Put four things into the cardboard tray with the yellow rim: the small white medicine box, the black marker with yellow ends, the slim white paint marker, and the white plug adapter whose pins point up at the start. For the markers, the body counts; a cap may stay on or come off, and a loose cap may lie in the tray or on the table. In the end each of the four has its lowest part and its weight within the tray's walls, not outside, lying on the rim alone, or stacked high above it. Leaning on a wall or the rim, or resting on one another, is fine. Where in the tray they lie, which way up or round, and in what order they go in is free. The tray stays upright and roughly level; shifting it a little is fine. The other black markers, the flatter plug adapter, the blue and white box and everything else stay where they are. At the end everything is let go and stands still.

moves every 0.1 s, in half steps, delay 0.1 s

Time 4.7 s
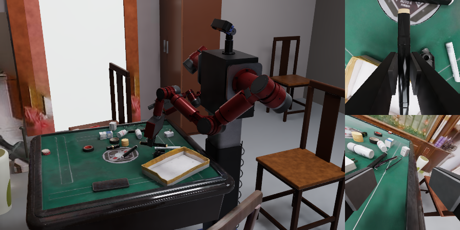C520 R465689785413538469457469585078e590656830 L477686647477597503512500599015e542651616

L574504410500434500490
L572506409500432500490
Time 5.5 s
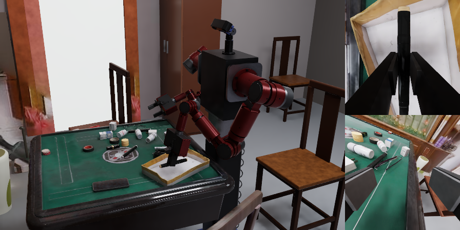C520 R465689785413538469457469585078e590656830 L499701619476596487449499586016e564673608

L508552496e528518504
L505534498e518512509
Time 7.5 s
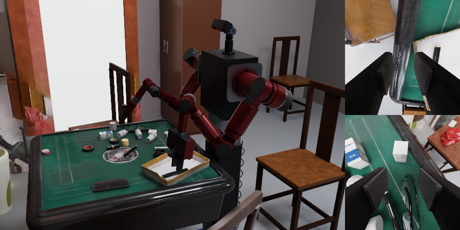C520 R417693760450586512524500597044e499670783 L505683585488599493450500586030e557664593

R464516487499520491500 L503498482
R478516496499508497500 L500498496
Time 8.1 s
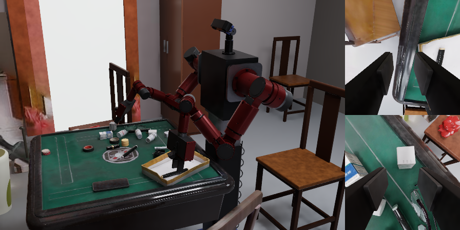C520 R413695759453587514530500595046e495667781 L505683583487599493449500586030e557663592

R488500508500496500507
R479502516500494500507
R467520520500492500500
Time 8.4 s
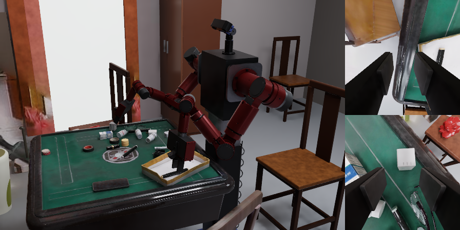C520 R411695760453587513528500596050e494667782 L505683583487599493449500586030e557663592

R460538521500490500500
R468542518
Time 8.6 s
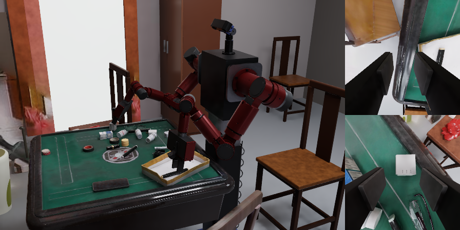C520 R406700763452587511524501597050e493667785 L505683583487599493449500586030e557663592

R477542511
R485530505
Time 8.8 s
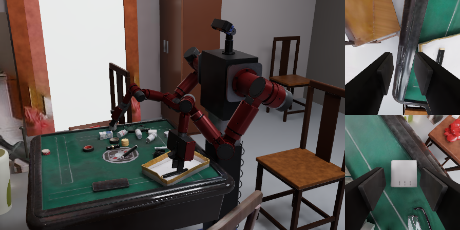C520 R404704763452587511524501597050e493667786 L505683583487599493450500586030e557663592

R492518505
R495508502
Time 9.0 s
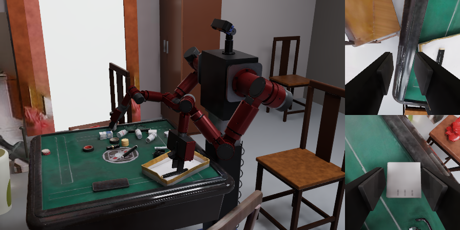C520 R403706764452587511524500597050e493667786 L505683583487599493450500586030e557663592

hold
hold
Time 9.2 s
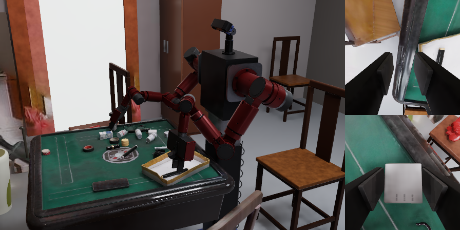C520 R403706764452587511524500597050e493667786 L505683583487599493450500586030e557663592

hold
R500500500500500500495
R500500500500500500495
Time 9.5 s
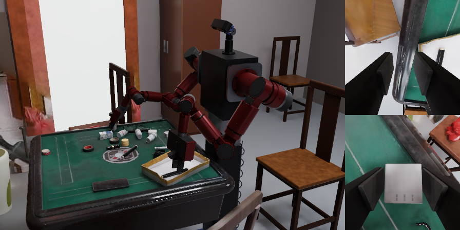C520 R403706764452587511524500597047e493667786 L505683583487599493450500586030e557663592

R500500500500500500491
R500500500500500500491
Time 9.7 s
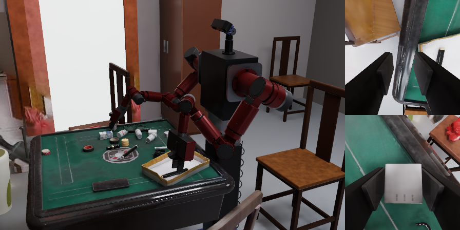C520 R403706764452587511524500597041e493667786 L505683583487599493450500586030e557663592

R500498500500500500491
R500498500500500500491
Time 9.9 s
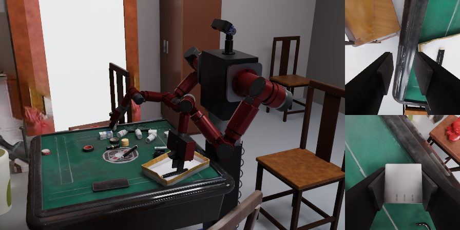C520 R403706764452587511524500597032e493667786 L505683583487599493450500586030e557663592

R500480500500500500491
R500462500500500500491
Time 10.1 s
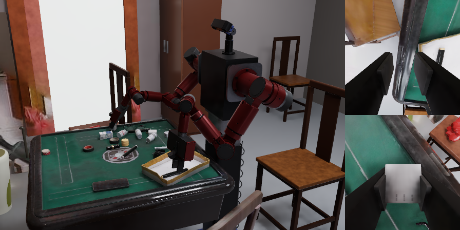C520 R403704764453587512524500597028e492667786 L505683583487599493449500586030e557663592

R510430485500496500491
R521404472501494498495
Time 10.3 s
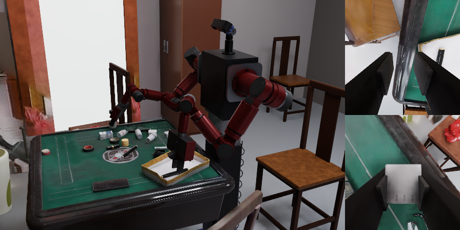C520 R405695762453588511523499597027e490664784 L505683583487599493449500586030e557663592

R545422436500484496495
R567450405501472492495
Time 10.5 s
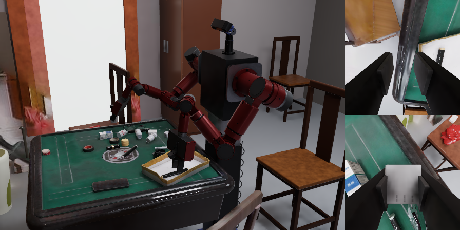C520 R409689758454588509519499598027e490663781 L505683583487599493449500586030e557663592

R579478395500466489506
R582494394498462489500
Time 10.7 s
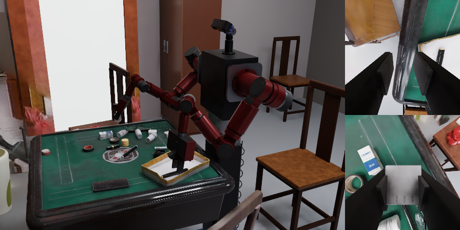C520 R417686747457590504506498600027e492662776 L505683583487599493449500586030e557663592

R584502395498458489500
R584500395497456490500
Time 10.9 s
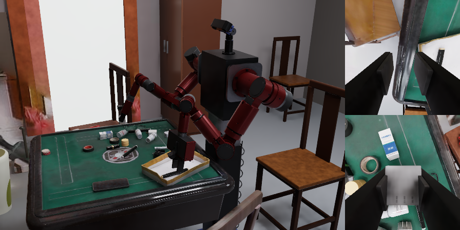C520 R426686736461592497490499600028e495663772 L505683583487599493449500586030e557663592

R583500396496454492500
R583500398496452492500
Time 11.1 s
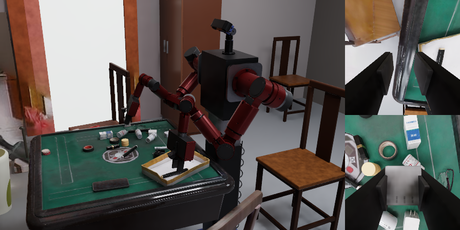C520 R435686725465593489473501596028e498663768 L505683583487599493449500586030e557663592

R583500398496452494500
R583500398493450495500
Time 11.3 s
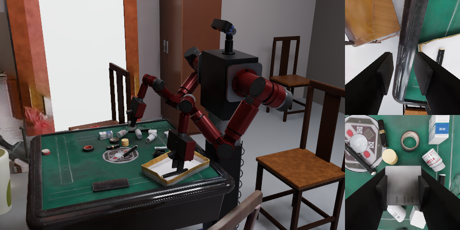C520 R444686714470594482456503590028e501663765 L505683583487599493449500586030e557663592

R584500401492448497500
R582498400489450500500
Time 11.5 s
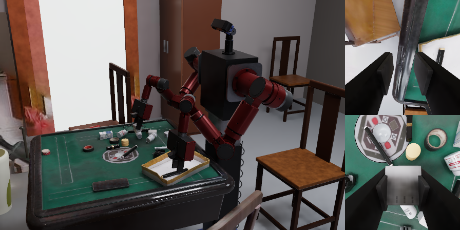C520 R452686703475593474440506579028e504663762 L505683583487599493449500586030e557663592

R582500400489450502500e503498499
R583500403489450502500e492496504
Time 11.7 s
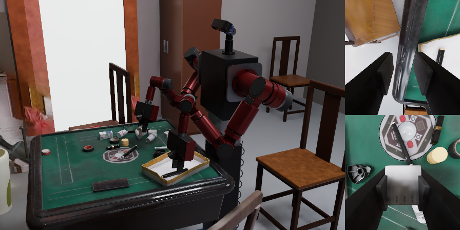C520 R464686689482591463422510562028e504662761 L505683583487599493449500586030e557663592

R576502409489454507500
R580500404488454508500
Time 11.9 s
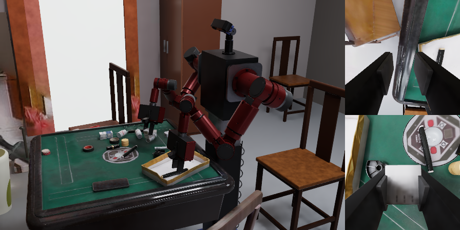C520 R472686679487589456413510547028e506662760 L505683583487599493449500586030e557663592

R584500401486456510500
R584500399486458510500e480482497
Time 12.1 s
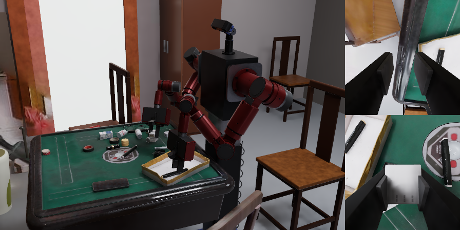C520 R479686671490586450407510536028e506661759 L505683583487599493449500586030e557663592

R584502401487462512500e466470494
R576500404486466514500
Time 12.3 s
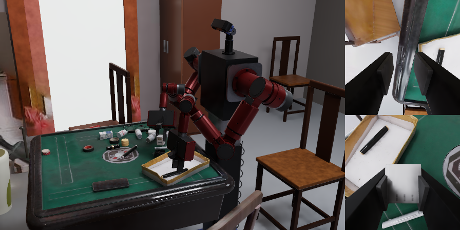C520 R488686660495583444403508521028e504658758 L505683583487599493449500586030e557663592

R579504403487468512500
R581508402489472513500e491448460
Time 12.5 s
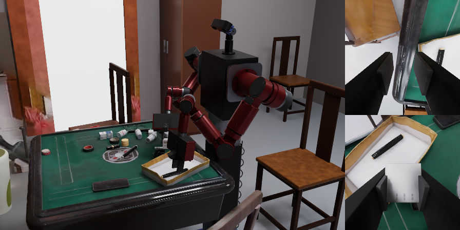C520 R499686646499579438400504506028e502653754 L505683583487599493449500586030e557663592

R563534421492482510500
R548556439495490507500
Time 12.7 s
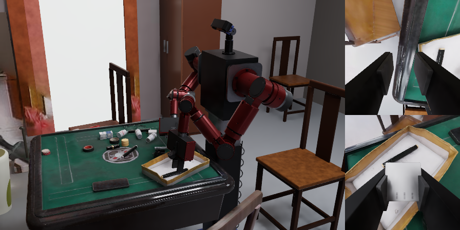C520 R505691638500577436400501501028e505650750 L505683583487599493449500586030e557663592

R534564466e518488479
R516562487e507494492
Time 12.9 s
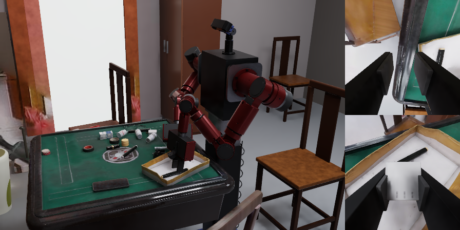C520 R508697635501576435400501499028e506649748 L505683583487599493449500586030e557663592

R499548497
R500534500
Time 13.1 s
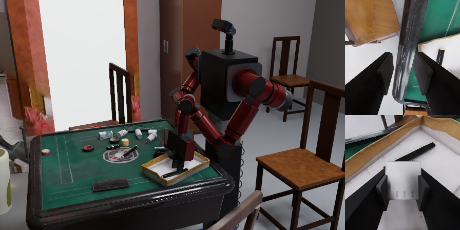C520 R508701635500577436400500500028e507649748 L505683583487599493449500586030e557663592

R502516501
R502504501e490492498
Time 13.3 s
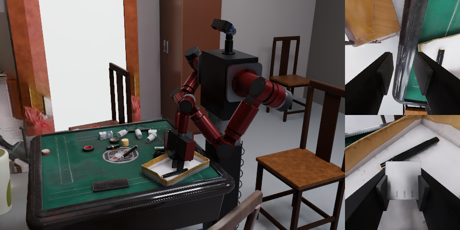C520 R508703635501577436400500500028e507649748 L505683583487599493449500586030e557663592

Re490490498
R496500500
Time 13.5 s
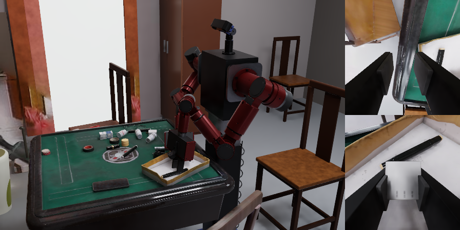C520 R508703635500577436400500500028e506649748 L505683583487599493449500586030e557663592

hold
hold
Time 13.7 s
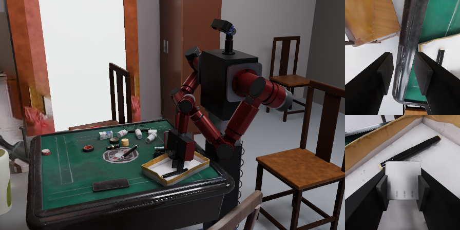C520 R508703635500577436400500500028e506649748 L505683583487599493449500586030e557663592

R500500500500500500526
R500498500500500500526
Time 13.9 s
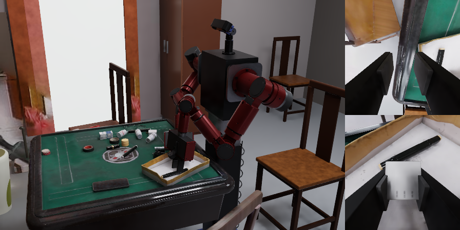C520 R508703635500577436400500500040e506649748 L505683583487599493449500586030e557663592

R500480500500500500513
R500464500e465466498
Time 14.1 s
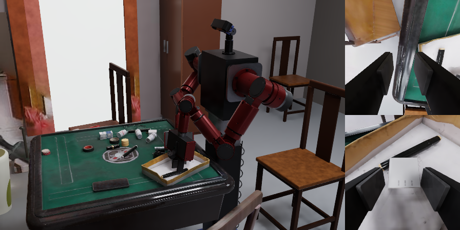C520 R509700635501577436400501500053e504647748 L505683583487599493449500586030e557663592

R497436520e439464514
R486414544
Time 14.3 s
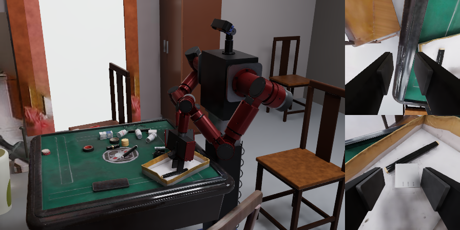C520 R508693638501577436400500500053e498644750 L505683583487599493449500586030e557663592

R485434582
R484462613500500500500
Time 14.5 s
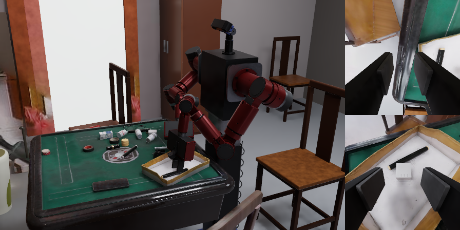C520 R508687645501577436400500499053e492645756 L505683583487599493449500586030e557663592

R479488631504506495500
R481500632507508494500e476556598
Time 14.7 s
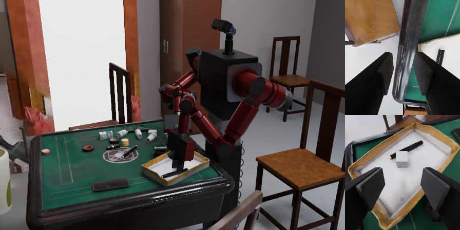C520 R505685662500578438400501502053e487650768 L505683583487599493449500586030e557663592

R481504632510514491500e493556587
R485504631513520488500
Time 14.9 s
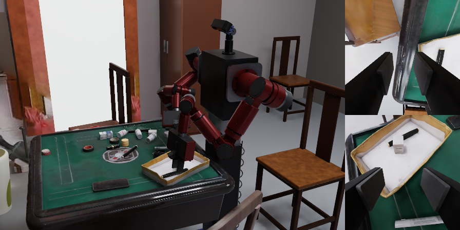C520 R504686676499581441400505508053e485655777 L505683583487599493450500586030e557663592

R484502629518528485500
R483502626521534482500
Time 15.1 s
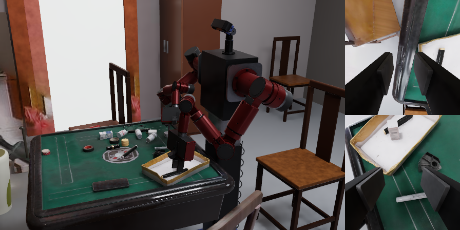C520 R502686687498584446402508517053e484657782 L505683583487599493450500586030e557663592

R484500622525540484500e520532531
R486500618528546483500e529534515
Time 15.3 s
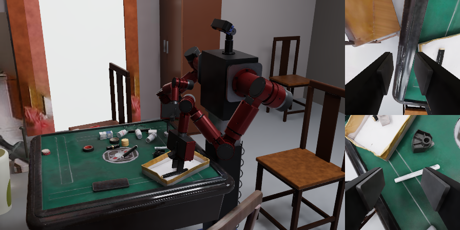C520 R500686704495591458408512537053e486660786 L505683583487599493450500586030e557663592

R495500611526550482500
R491500612528554487500
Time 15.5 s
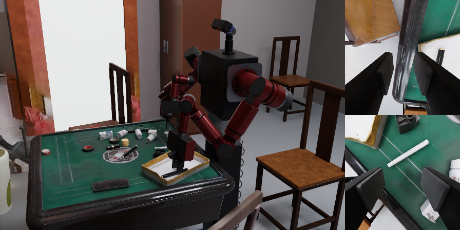C520 R499686716493595469418512556053e488662787 L505683583487599493450500586030e557663592

R489504609527554491500
R488506607525552495500e540534502
